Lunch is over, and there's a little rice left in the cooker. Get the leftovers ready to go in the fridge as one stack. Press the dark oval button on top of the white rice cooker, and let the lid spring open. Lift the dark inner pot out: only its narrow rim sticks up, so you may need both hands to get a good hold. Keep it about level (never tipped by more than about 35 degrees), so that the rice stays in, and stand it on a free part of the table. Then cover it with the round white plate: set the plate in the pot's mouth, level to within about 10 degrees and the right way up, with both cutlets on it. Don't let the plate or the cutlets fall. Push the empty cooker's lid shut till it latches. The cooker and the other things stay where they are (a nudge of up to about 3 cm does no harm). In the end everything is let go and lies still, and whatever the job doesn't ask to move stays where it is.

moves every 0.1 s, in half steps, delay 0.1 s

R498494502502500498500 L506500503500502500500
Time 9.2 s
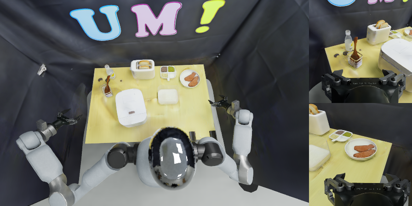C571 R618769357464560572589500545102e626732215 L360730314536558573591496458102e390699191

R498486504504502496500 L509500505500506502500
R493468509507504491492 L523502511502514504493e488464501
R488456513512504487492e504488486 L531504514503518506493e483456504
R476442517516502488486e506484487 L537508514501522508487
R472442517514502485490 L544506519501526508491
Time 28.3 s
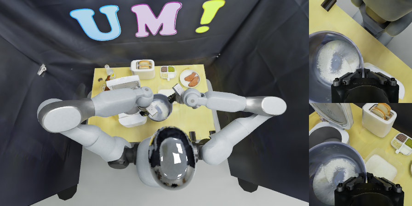C571 R520731340466587535573501568007e635658298 L487730307504600494427499432007e418605275

R542560483 L542552485
R540562483 L540554484e537522567
R541564481496498500494 L540554484e534530570
R541564481e525514459 L540554484498500500494
R542562483 L540554486
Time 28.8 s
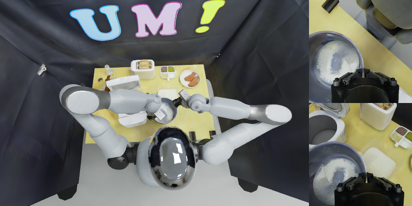C571 R531746337465587535572500570007e643663287 L499745304504600494428499431007e431609292

R540562484 L538554488500498500494
R532566484 L529558489e537544561
R524570487496500500494e505504491 L521560490e529550562
R515574490e495496509 L513564493
R511570493 L508562499
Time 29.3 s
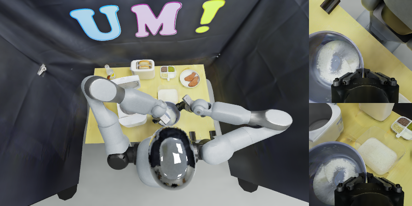C571 R538761335465587535571501570007e646667281 L506760301505600495429499430007e442618306

R507548493 L502540498
R503540492 L500534498
R502542496e487490525 L500536502
R503542494e485486528 L500534500e501538526
R504530496 L502526502e495532522
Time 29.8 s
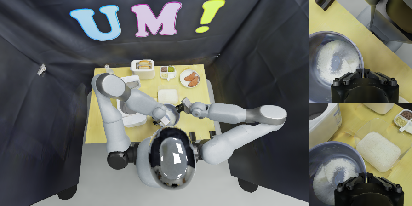C571 R538772334465587534571501570007e644667286 L507771301504600494429499430007e447626314

R504524498 L504520502
R504524496 L502518502
R504522496 L502516500
R502518496e488486517 L500514500
R502518496e486482520 L500512502
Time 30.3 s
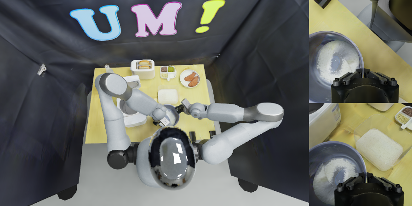C571 R539777334465587534571501570007e643667289 L507776301505600494429499430007e447631317

R504514498 L502510502
R504514496 L502508502
R504514498 L502508502e493516509
R504512496 L502506500e493514507
R505508494 L504504498
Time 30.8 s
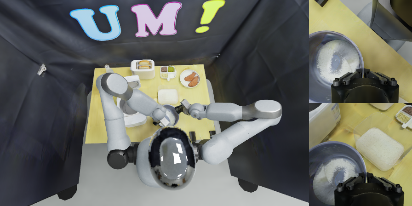C571 R538779335465587534571501570007e641665292 L507778301504600495429499430007e448633319

R505506494
R505506494
R502506496
R502504496
R502502498
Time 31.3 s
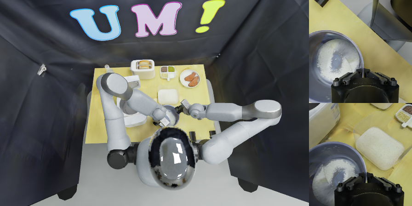C571 R539780335465587534571501570007e641666292 L507778301504600494429499430007e447634319

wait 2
R500502498500500500518 L500500500500500500518
R500500498500500500518 L500500500500500500518
R500500498500500500515 L500500502500500500515
R500500500500500500505 L498500502500500500505
hold
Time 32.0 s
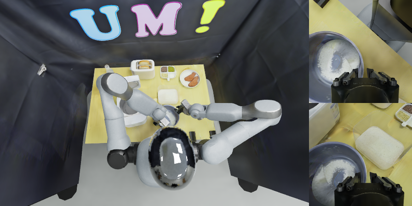C571 R539780334466588534571501570023e641666292 L507778301505600494428499430024e447634319

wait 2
R500492500 L500492502
R500484500 L500486502
R502470504 L502470500
R503462508500502502500 L500458498
R514464522500508504500 L502444500
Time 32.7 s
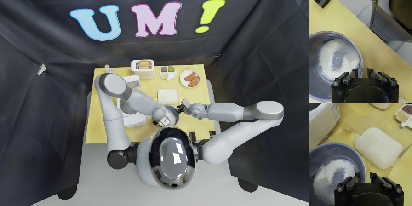C571 R540777334466588533571501570024e642665290 L507776301504600494429499430024e446632318

R524470533500512504500e509478473 L502438500
R539484547500516504500e509482475 L498440504502498498500
R548496556500518504500 L491444507
R554504559498520504500 L481450512500496496500
R554504559498522504500 L475452521501494494500
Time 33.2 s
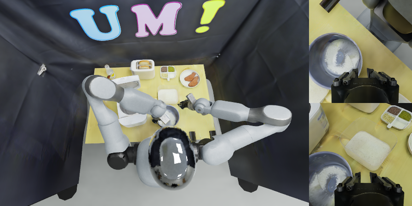C571 R547772343467587536579505561024e645662283 L505760302505600495430500429024e438621308

R552504558498522504500 L465458526500492496500
R552502558497520506500 L461460528500492496500e450470446
R552502558499520506500 L461462528501492494495e450472442
R554504559500522504500e498492502 L458462529503492494495
R550510556498520504500e495490509 L458462529500492496494
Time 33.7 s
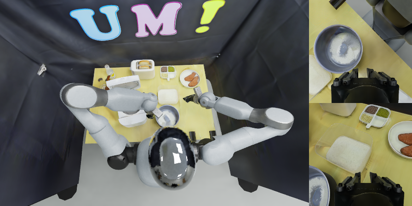C571 R560773357469587539589511545024e646663280 L496749309511599495435504425022e423615295

R552512556498518504500 L461462528500490496500
R552516556498520504500 L464460534503490494500
R552518554498520504500 L462460532501492494500
R550520554498518504500 L462460534501490494500
R550520554498520504500 L462460534503490494500
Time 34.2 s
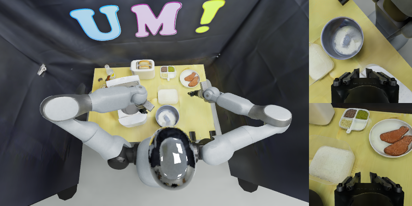C571 R572777370473587541594516529024e645663282 L486739316515599496440506420017e409614282

R550520556498520504500 L462460534503492494494
R550520554498518504500 L462460534501492494494e454520462
R552520554498520504500 L462460534501490494494e456524465
R550520554498520504500 L462460534503490494500
R550520554498518504500 L462460534503490494500
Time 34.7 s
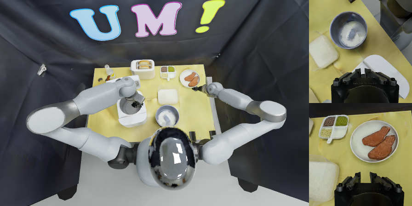C571 R584782383476587543597520512024e643664288 L475729324520598498447509416010e398618271

R550520554498518504500 L462460534501490494500
R552520554498520504500 L460460536501490494500
R550520554498520504500 L460458536503490494500
R550520556498518504496 L462458534503492494500
R550520554498518504500 L462460534503492494500
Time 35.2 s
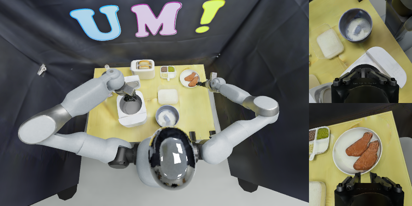C571 R596788396480587544597525495023e639667295 L465719331524597500454512412009e391622264

R534512534500512500500 L475476523500494496500
R529510530500510500500 L480478520500494498500
R526512533498512504500 L476476519500494498500
R530510534498512502500 L475474521502494496500
R520506520500506500500 L486484513
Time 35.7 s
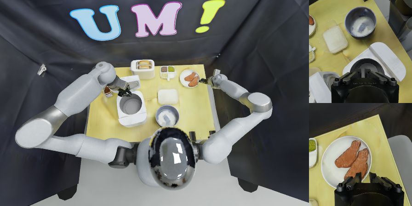C571 R604791405483588545595527483020e635670301 L458712337527596502459513410009e389624261

R514504518500504502500 L489488511500498498491e511484491
R514506518500506502500 L489486511500498498491e513480491
R516506520500506500500 L486486515
R513506514500506500500 L489488509500496498500
R511502513 L491492507
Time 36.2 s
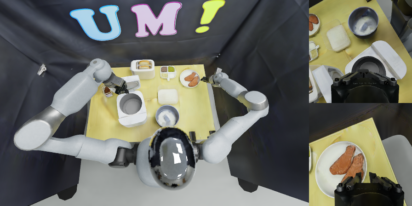C571 R608793409484588545594528479020e633672303 L455709339528596503462514409000e390622259

R509502511500502502500 L493492507e511484493
R507502511500504502500 L493494505e515480492
R509502511e488496513 L493492507
R507502511500504500500e488496513 L493492507502498498500
R507500509 L495494506
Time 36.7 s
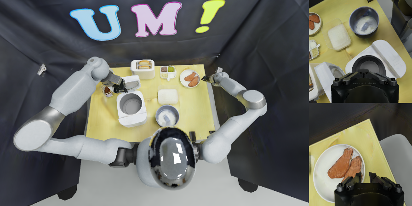C571 R610794411485588545593529476020e632672305 L453707341529596503463515408000e392620258

R504498504 L498498502e508488497
Le510488497
hold
hold
hold
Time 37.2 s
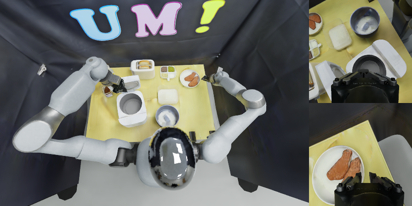C571 R611794412485588545593528475020e631672306 L453707341530595504463515408000e392619257

R500506504
R497512506
R493526511
R490536515
R490540513
R495534509
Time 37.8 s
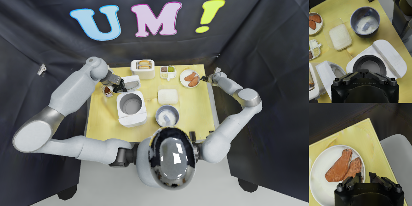C571 R609799414485588545593528475020e628675309 L453707341530595504463515408000e392619257

R495526507
R495516506
R495514506
R497514506
R496514504
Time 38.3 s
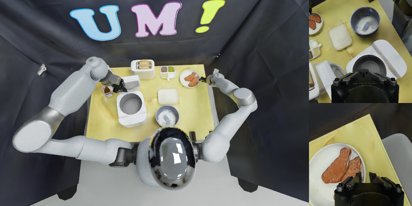C571 R608805415486588545593528475020e626679312 L453707341530595504463515408000e392619257

R496514502
R496512502
R496512502
R498506504
hold
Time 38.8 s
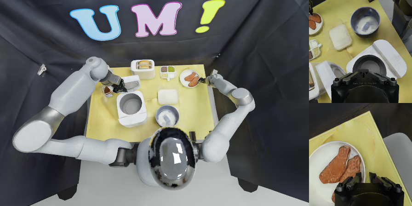C571 R608808415486588545593528475020e624682313 L453707341530595504463515408000e392619257

hold
hold
hold
R500500500500500500480
R500500500500500500480
R500500500500500500489
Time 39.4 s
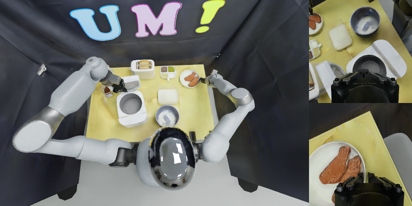C571 R607808416486588545593528475009e624682313 L453707341530595504463515408000e392619257

hold
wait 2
R500494500
R500490500
R498476498500498500496
R498464496
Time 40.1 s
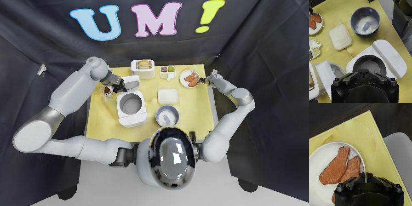C571 R607808415486588545593528475005e624681313 L453707341530595504463515408000e392619257

R497444488502496502496
R497434477502492502496
R494426469502490500495
R490422461502488500495
R487420456502488502495e548462437
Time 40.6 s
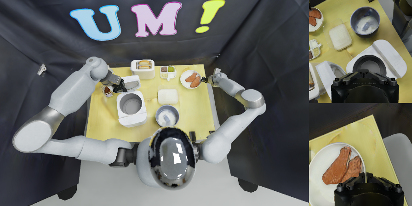C571 R607794408483588543594527481006e632672305 L453707341530595504463515408000e392619257

R489420456502488502495e546468433
R487418458504488502495
R484416460504488502495
R488426462502488502495
R490434469502490502495
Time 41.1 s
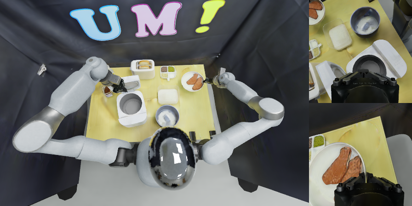C571 R606776396478589541596528491006e642664289 L453707341530595504463515408000e392619257

R492452481502494502495
R493466489502496500495e502476482
R496482496e498478496
R496488502
R496492504
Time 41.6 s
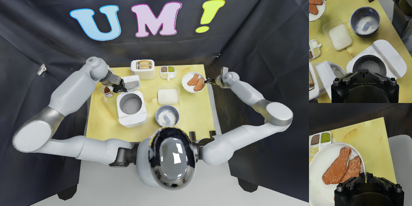C571 R605769391477589540596528495006e644660283 L453707341530595504463515408000e392619257

R495492506
R493492505
R496494504
R498496502
hold
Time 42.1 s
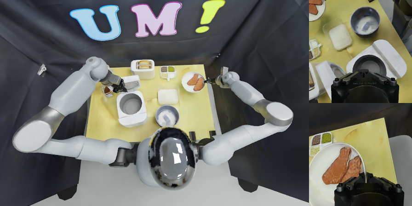C571 R604768391476588540596528495006e644660283 L453707341530595504463515408000e393619257

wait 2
R494500495500498502495 L498498504
R489500491500496502495 L495498507
R476502479500490500495 L486498518500496500500
R465502470500486500495e496480496 L479498524
R454504460500482502495e496476496 L472496529500496498500e511490511
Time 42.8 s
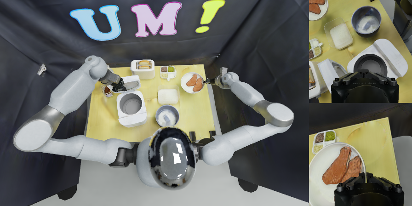C571 R601767389473588540596529500006e645659282 L451706343530595505464516408000e393619258

R451504456500480500495 L470496535500496498500e513490514
R447504452498480502495 L467494539500494498500
R445504451498480502495 L468494537498494498500
R449504454500480502495e494480499 L468496537500494498500
R447504452500480502495e492474503 L470496537500496498500
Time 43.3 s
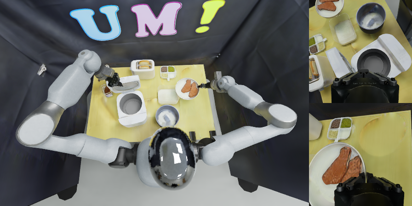C571 R587768378465587535594531517006e645656280 L444705351531595505468516407000e395618262

R449504452498480500495 L470494537500496496500e512494519
R447504452498480500495 L470494537500494496500e516492520
R447504452500480502496 L465494538500494498500
R447506452498480502495e484472512 L466496536
R447506452498480502495e480464520 L468496537500496498500
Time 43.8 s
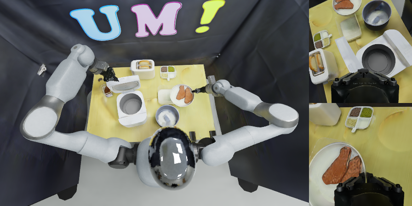C571 R574768367459587528589532533006e643653280 L437704360534594506471517406000e397618267

R449504452498480500495 L470494537502494498500
R449506450498480500495 L470494537500494498500e515496524
R447506452500480502495 L470492537e517494528
R445504451500480502495e477472524 L466496536500494500500
R447506450498480502495e470466529 L468500535500494498500
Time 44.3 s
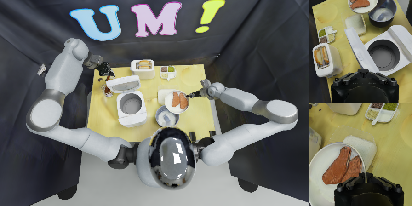C571 R560768356453586520581533548006e640648284 L430703369535593508475518405000e399618273

R450506448498478500495 L475510527
R451506450498480500495 L481516524500498498500
R447506450498480502495 L490528517e510500517
R449506452498480502495 L494536513e511498513
R470506466498488500495e477482522 L494528503
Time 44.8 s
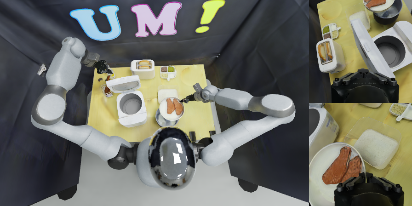C571 R548768346450585512572534561006e635643289 L426706375537592509477519405000e400620278

R475506473498490500495e475482521 L496526502
R475508473498488500495 L498528504
R473510471498488500495 L498532502
R481514476500492500495 L498528500
R486516482 L498526502e505498507
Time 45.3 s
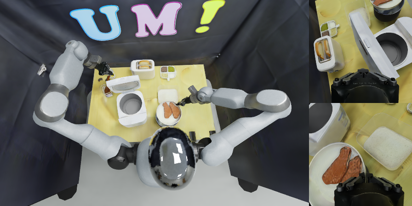C571 R540769338448585506564534568006e630641295 L425713376536593509477518404000e400621281

R490516483498496500495 L498522500e507498507
R493512487 L496516500
R497514492 L498510500
R500516496e490502513 L498510500
R502518496 L498510500
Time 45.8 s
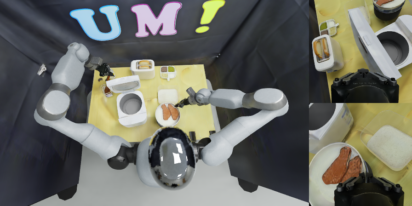C571 R537772336447585505563535570006e629642297 L425717377537593509477518404000e401622282

R504514496 L500508500
R504512496 L498506500
R504512498
R504510498
R504506498 Le506494499
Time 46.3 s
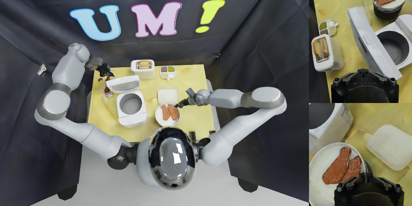C571 R537774336447585505563535570006e628642299 L425718376537593509477518404000e401622283

R504506498 Le506494499
R504506498
R502504498
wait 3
R502502498500498500514 L503500488
R502502498500498500513 L507500477
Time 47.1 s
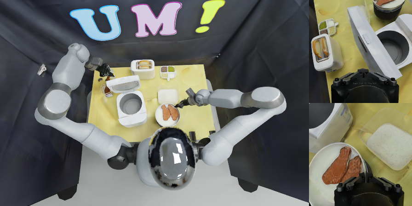C571 R537774336448585504562535570006e628643299 L424718376536593509477518404000e401621282

R502502500500500500511 L513502455
L515504437
R502498500 L518508428
R504494500 L521512426
R508486499 L521522420
